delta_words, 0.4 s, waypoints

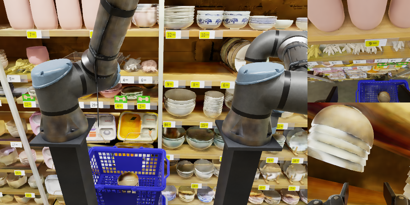R 536 520 1172, -27 24 93, -89 30 -34, 54. L -351 -40 958, -1 87 49, 100 3 -5, 87. Camera 399, 0 44 90, 100 0 0

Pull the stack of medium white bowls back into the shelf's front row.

R left 28 down 16 away 94 tipnear 1 open 1 L open 1
